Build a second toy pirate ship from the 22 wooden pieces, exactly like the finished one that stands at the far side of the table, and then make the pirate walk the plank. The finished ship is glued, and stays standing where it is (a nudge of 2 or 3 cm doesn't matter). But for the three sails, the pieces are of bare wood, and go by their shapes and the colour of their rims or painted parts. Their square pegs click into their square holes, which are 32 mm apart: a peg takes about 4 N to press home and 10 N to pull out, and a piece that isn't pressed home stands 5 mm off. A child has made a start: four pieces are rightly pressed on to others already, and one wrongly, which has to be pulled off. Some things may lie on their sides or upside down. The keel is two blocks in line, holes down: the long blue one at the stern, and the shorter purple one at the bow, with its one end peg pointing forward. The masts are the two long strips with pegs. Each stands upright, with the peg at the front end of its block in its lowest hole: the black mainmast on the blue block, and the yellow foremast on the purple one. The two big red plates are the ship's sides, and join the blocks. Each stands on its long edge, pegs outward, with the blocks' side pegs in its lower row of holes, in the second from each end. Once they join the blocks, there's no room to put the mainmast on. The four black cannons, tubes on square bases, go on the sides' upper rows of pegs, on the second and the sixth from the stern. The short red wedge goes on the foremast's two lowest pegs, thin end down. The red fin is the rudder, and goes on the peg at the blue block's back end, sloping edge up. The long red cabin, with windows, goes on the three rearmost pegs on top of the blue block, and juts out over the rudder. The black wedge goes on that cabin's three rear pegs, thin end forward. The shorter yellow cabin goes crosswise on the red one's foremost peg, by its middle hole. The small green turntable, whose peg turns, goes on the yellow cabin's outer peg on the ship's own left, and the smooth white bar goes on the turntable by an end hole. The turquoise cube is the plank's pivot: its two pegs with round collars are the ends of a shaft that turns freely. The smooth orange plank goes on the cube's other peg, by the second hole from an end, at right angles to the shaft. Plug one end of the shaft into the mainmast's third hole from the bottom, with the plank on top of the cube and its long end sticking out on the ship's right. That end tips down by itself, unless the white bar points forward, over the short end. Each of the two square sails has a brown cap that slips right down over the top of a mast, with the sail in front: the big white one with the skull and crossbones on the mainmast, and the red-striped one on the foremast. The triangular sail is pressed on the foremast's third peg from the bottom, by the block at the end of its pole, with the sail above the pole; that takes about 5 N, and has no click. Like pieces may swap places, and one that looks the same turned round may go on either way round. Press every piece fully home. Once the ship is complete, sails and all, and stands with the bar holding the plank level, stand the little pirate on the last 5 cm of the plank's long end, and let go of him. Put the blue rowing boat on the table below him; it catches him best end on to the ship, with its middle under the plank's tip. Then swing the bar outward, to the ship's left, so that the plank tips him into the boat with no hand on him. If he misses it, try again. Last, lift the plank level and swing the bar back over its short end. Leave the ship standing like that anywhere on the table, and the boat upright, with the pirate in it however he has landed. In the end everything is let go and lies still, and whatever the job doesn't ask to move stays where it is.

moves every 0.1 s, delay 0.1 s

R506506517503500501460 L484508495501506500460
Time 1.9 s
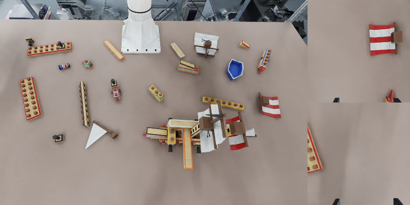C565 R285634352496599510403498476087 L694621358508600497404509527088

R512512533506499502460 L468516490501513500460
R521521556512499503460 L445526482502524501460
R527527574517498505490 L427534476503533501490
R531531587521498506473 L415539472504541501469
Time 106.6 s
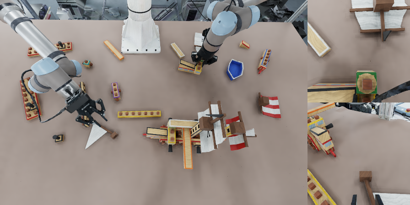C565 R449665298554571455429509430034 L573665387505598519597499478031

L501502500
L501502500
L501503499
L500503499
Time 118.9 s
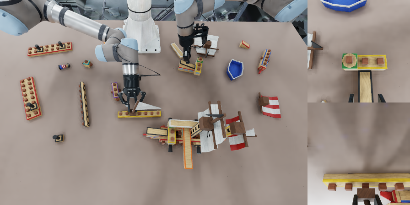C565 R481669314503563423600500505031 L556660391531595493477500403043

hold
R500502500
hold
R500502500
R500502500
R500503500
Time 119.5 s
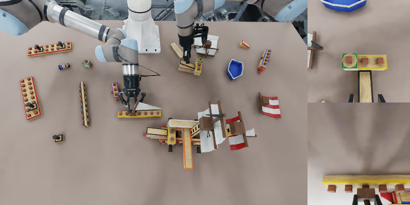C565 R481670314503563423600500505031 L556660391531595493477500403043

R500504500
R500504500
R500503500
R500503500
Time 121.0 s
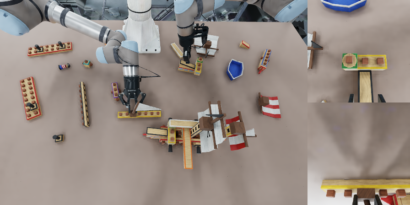C565 R481672314504563422600500504031 L556660391531595492477500403043

R499502501
R499502501
R499503501
R500500500
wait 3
L510511497
L519523495
L525532493
L528537493
L524537494
L520535495
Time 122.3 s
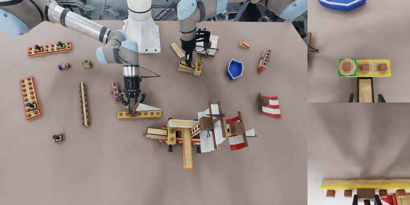C565 R481672314503563422600500504031 L562667389531595492477500403043

L515530496
L512524497
L508517498
L506510499
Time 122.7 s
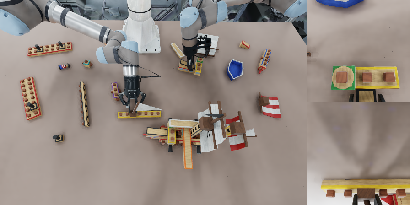C565 R481672314503563422600500504031 L565673389531595492477500403043

L504506499
L503503500
L502502500
L502501500
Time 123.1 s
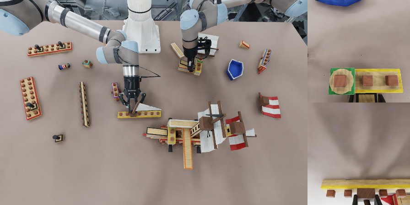C565 R481672314503563422600500504031 L565675388531595492477500403043

hold
hold
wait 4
R500500500500500500514 L499500500500500499460
R500500500500500500505 L499500500500500499460
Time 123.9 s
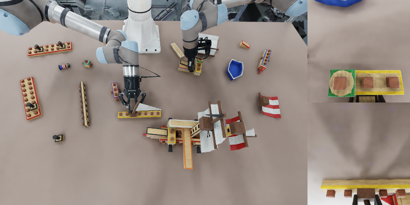C565 R481672314504563422600500504031 L566675388531595492477500403043

R500500500500500500505 L499500500500500499460
R500500500500500500505
L499500500500500500466
L500500500500500500468
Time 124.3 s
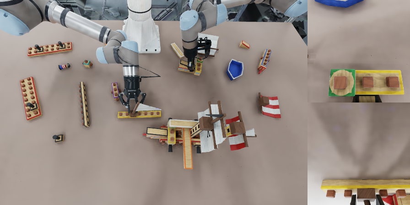C565 R481672314503563422600500504036 L566675388532594493478500403032

L500500500500500500468
L500500500500500500468
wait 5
R499491511 L500488500
R499482522 L500475500
R492473531502502498500 L509461501500497501490
R485467536504504496500 L518451502500494501490
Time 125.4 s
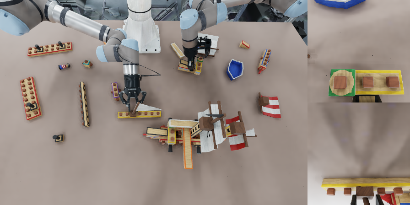C565 R482669317504563423600500504035 L566672388532594493478500403032

R462468521511511488500 L542452505499489502490
R442472505517518482500 L563455507499484503490
R427479488522525477500 L582462510499479504490
R419484474526530475500 L593468511499476504490
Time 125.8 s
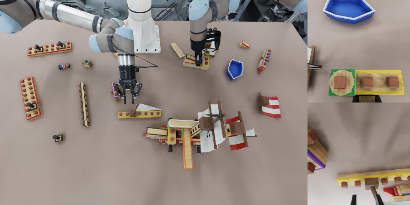C565 R475663322504569427600491497035 L574662389531595495485499401032

R418489468527533475500 L599473512500473504490
R419492465528536476500 L601476513500472504490
R420494464529538478500 L603479513500470503490
R422496463529539479500 L604482514500469503490
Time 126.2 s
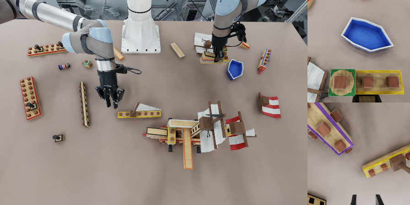C565 R453660314502584446589474463035 L601655392528596502510499401032

R422497462529541482500 L604484514500468502490
R423498461529542484500 L605485514500467502490
R420499460528543487500 L606488514501467501490
R419500458528544489500 L606489514501467501490
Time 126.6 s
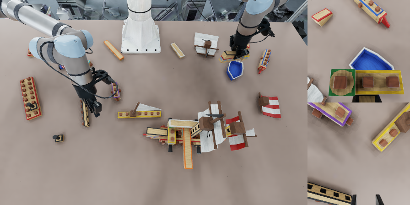C565 R435660305501595468567475430035 L626652395525596509536499407032

R417499455527544492500 L606491515501467500490
R414499453527545494500 L606493515501468499490
R412500451522536496500 L606495515502469499490
R411500450517528497500 L606497515502469498490
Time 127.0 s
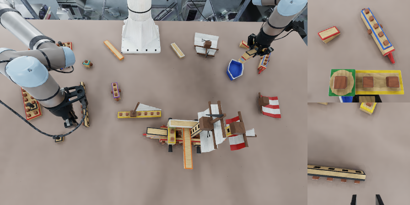C565 R417660295500599487539489409035 L649650398523596516557500418032

R421500455511518498500 L606500515502471498490
R431501460506511499500 L606504515502472498490
R451500472503506500500 L596513514502475498490
R469500481501503500500 L586522513502478498490
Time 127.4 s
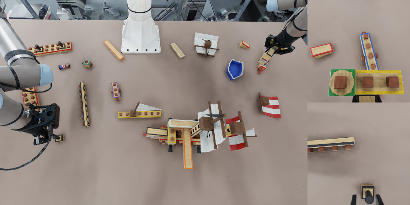C565 R397660284500600499521499402035 L677650401519595523577500437032

R482500489 L561530510502484498490
R491500494 L539536506501490499490
R495500497 L521529503500495499490
R497500498 L510520501
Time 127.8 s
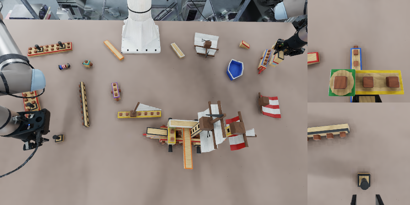C565 R393661281500600499520499402035 L692657403518595527585499447032

R498499499 L504511500
L502505499
L501502499
hold
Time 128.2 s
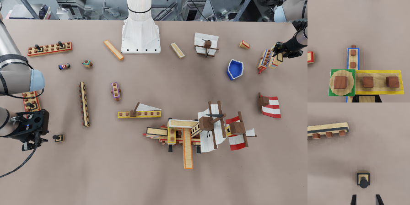C565 R392660281500600499520499402035 L693660404518595527585499447032

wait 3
L497500502
L495501504
L492501507
L491501509
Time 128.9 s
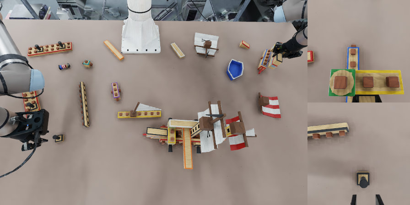C565 R392660281500600499520499402035 L692660404518595527585499447032

L490501510
L490501510
L490501510
L490501509500499501490
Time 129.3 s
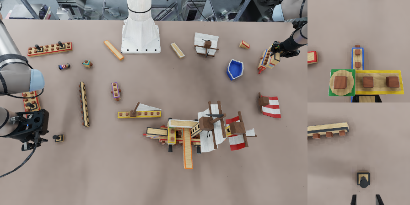C565 R392660281500600499520499402035 L690661406518595527585499447032

L492501507
L495502505
L497503504
L499504503
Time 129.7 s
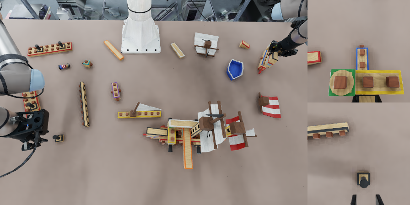C565 R392660281500600499520499402035 L688661407517595526585499448032

L500505502
L500506502
L500506502
L500506501
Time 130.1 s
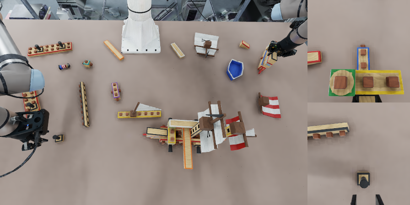C565 R392660281500600499520499402035 L688662408517595527585500448032

L500506500
L500505500
L500504500
L500503500
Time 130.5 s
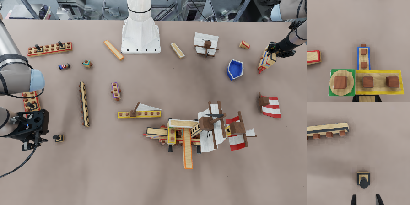C565 R392660281500600499520499402035 L688664408517595527585500448032

L500502500
L500502500
hold
L500502500
hold
L500502501
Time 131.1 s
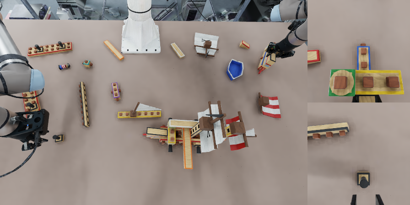C565 R392660281500600499520499402035 L688665408517595527585500448032

L500503501
L500504501
L500500500
L500500500
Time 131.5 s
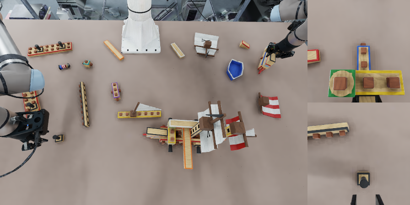C565 R392660281500600499520499402035 L688665408517595526585499448033

L500498500
hold
hold
hold
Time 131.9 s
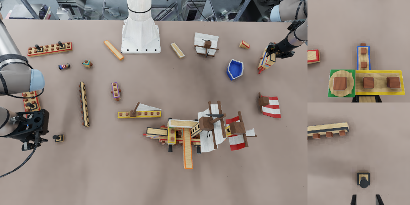C565 R392660281500600499520499402035 L688665408517595527585500448032

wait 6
L500501501499500500490
L500501501498500500490
L499502500
L499503501497500501490
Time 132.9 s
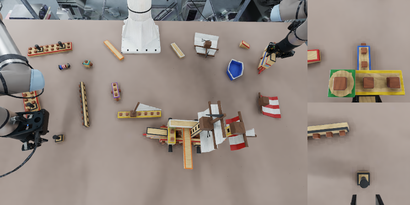C565 R392660281500600499520499402035 L687665408516595526585499448032

L500503501
L500503501
L501503501
L502502500
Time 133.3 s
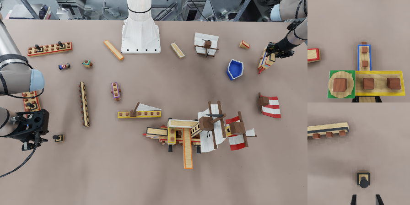C565 R392660281500600499520499402035 L687665408516596524585499448032

L502502500
L502501499
L502500499
L501499498
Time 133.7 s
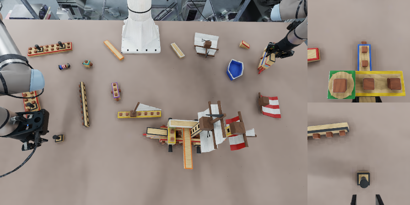C565 R392660281500600499520499402035 L687665408515596523585499448032

hold
L498499498
L498500499
hold
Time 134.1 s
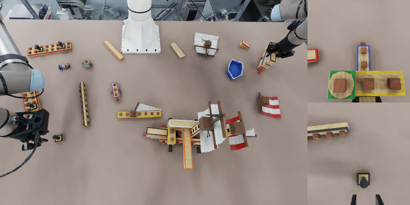C565 R392660281500600499520499402035 L688665408516596524586499448032

L499502500
L499502500
L499502500
hold
hold
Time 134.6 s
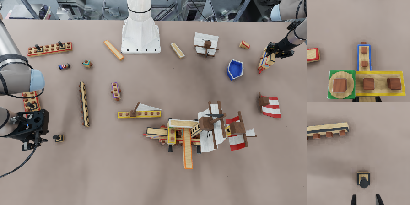C565 R392660281500600499520499402035 L687665408516596524586499448032

L500501500
L500500500
hold
L500499500
L500498500
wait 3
